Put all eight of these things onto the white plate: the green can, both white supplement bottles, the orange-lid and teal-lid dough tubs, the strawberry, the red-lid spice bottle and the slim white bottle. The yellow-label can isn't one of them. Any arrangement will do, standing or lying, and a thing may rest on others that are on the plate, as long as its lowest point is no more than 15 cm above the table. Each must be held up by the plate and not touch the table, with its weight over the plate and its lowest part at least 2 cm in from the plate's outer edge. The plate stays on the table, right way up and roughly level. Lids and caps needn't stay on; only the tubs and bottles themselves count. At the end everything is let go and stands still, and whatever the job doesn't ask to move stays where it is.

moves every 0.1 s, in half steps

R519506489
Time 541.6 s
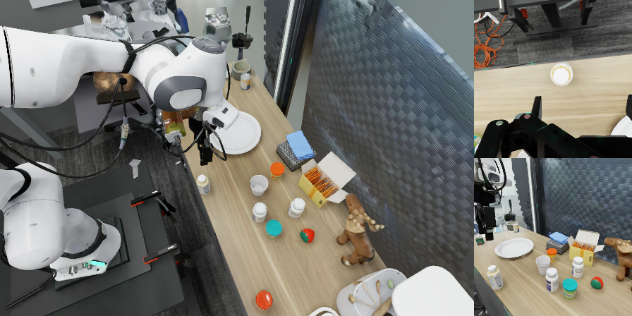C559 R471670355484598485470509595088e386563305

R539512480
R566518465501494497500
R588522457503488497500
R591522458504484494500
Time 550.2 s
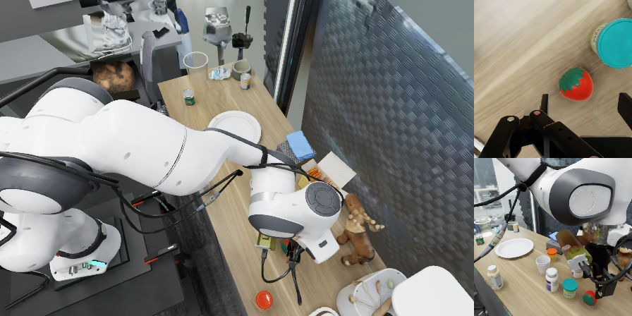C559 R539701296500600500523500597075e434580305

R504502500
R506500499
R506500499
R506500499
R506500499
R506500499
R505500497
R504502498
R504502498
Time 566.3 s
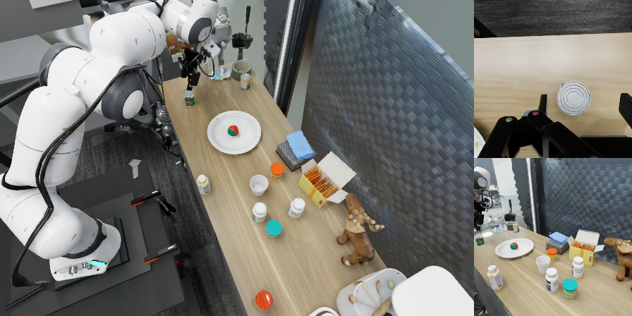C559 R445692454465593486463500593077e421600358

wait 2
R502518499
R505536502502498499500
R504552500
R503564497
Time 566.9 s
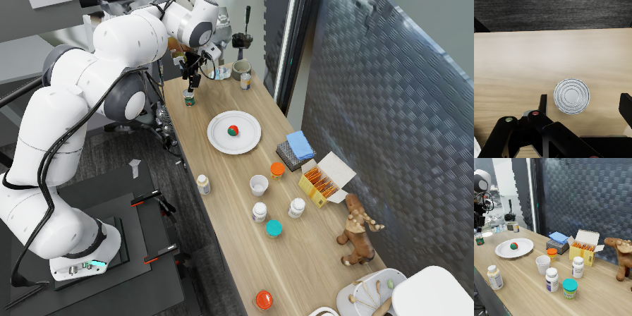C559 R446697456465593487463499593077e422602359

R502570490
R500570485
R501558482497500499490
R501544482496500500490
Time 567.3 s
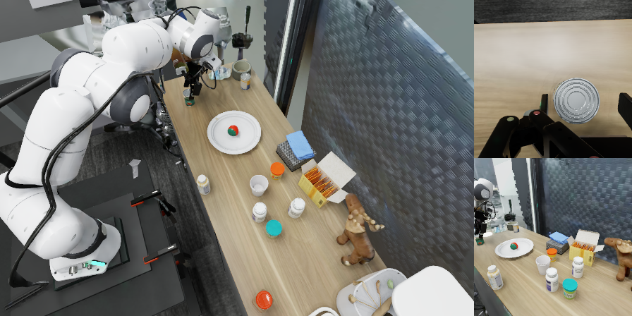C559 R445706456464593488463498593075e423605360

R503524483497498497492
R505510487
R506502489
R506500489
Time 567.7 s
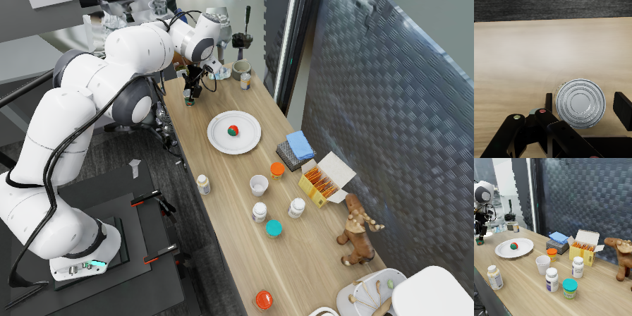C559 R445709455464592487464499593067e424606361

R505500487498498496460
R505500487498498496460
R505500487498498496460
R504500489498498496460
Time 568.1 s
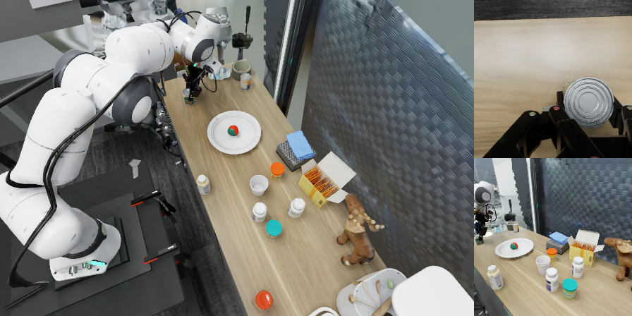C559 R445710455464592487463499593045e424606360

R502498490498498496460
R502498490498498496460
R500480487497500499460
R500464485496500500460
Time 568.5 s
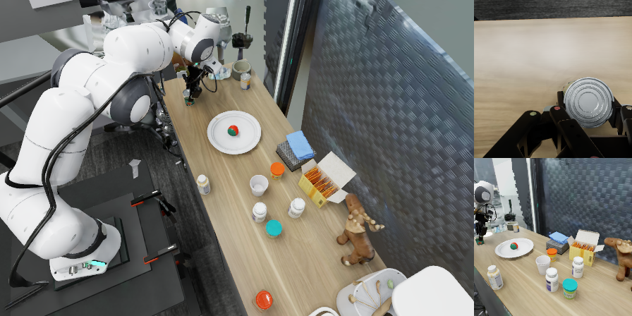C559 R446709453465593486463500593044e423605360

R506444475
R512430464
R525418440
R538410419495500504490
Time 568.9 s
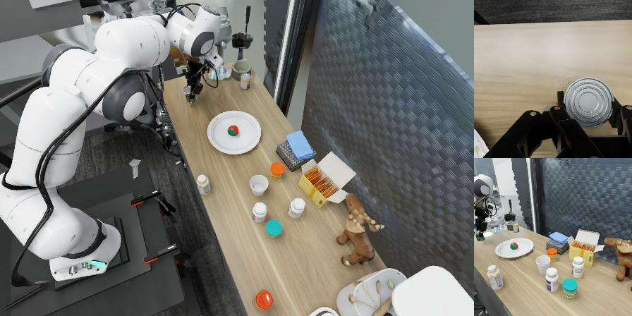C559 R450701450467593486463500593044e423599356

R548410403496500506490
R551412395496500506490
R543424401498500505490
R533434410499500507490
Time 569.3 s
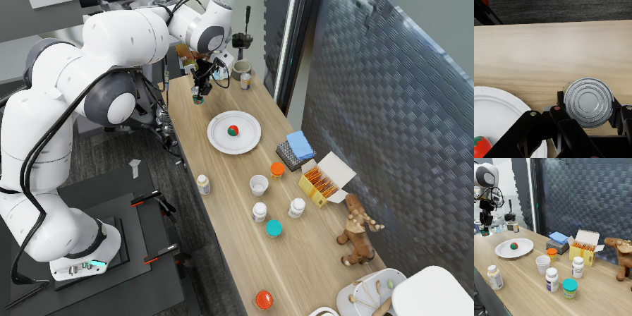C559 R460689436467594486463501593044e423590347

R522444424499500507490
R523450430499500507490
R526454431501500506490
R523460441501500506490
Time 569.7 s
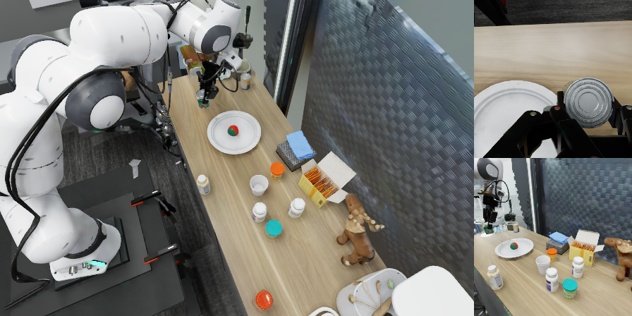C559 R467683425468594486463502593044e422584341

R526466437501500506490
R532472435502500508490
R533486437502498508490
R534498440502500508490
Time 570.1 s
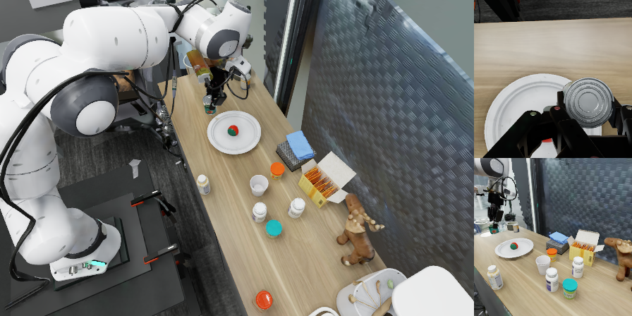C559 R474680414468594486463501593044e422582336

R530516451501500506490
R527530463
R525554478
R524572491
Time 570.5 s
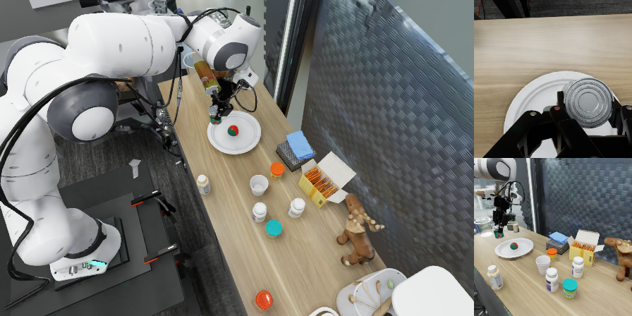C559 R479685406467593486463501593044e423581334

R519562502
R516566510
R516562515
R516558515
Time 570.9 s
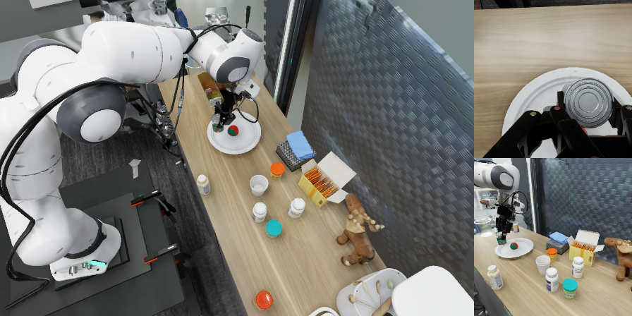C559 R480694405466593486463501593044e426584335

R516554515
R514542516
R512536517
R509530516
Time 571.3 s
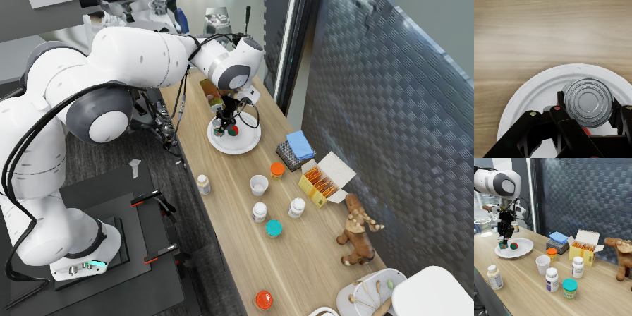C559 R481700404466593486463501593044e428586336

R509528514
R509526514
R509526514
R509526514
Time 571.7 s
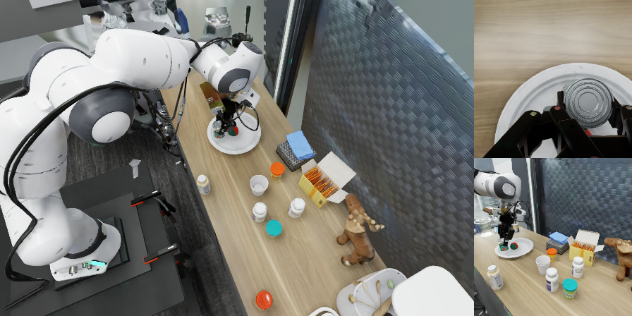C559 R481703404466593486463501593044e428586337

R509524514501498502490
R509518514
R509514516
R510510517
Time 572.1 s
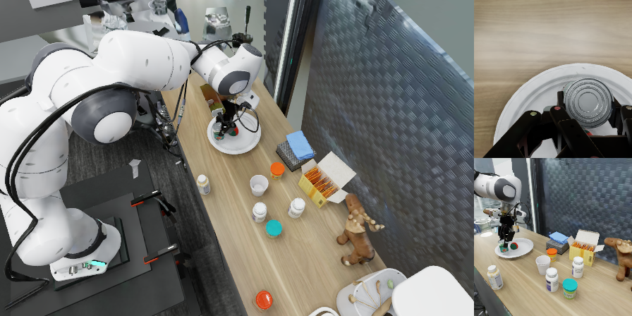C559 R481705404466593485463501593044e429587337

R510508517
R510508517
R510508517
R510508517
R508506516
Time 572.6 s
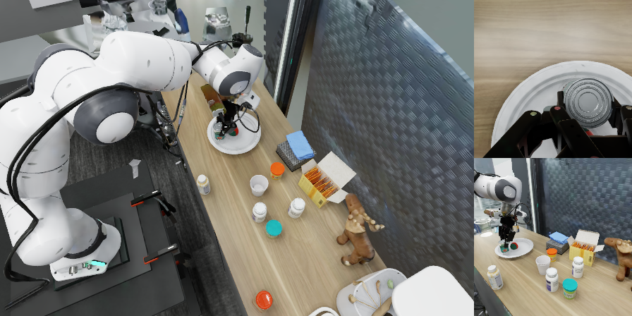C559 R481705405466593486463501593044e429588338

R506502513
R502500508
hold
R497496499
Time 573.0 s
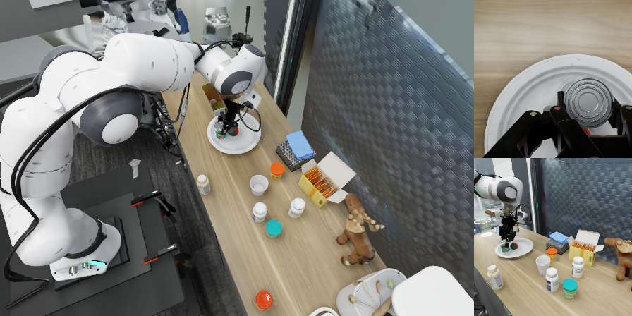C559 R482706406466593487462500593044e431589338

R496496495
R496496495
R496496495
R496496495
R496496495
R496496495
R497496497
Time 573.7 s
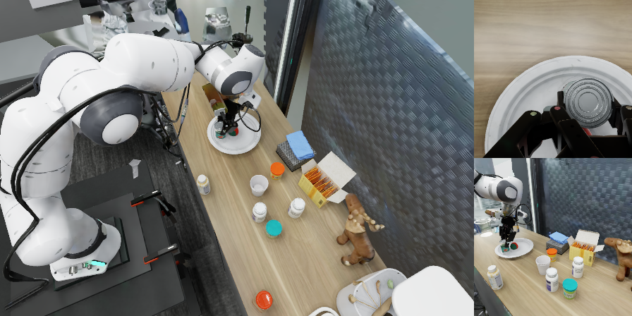C559 R482706406465593486462500593044e431589338

R499496498
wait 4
R503504501
R507510506
R507516506
R507522506
R505522506500502500516
R505522506500502500516
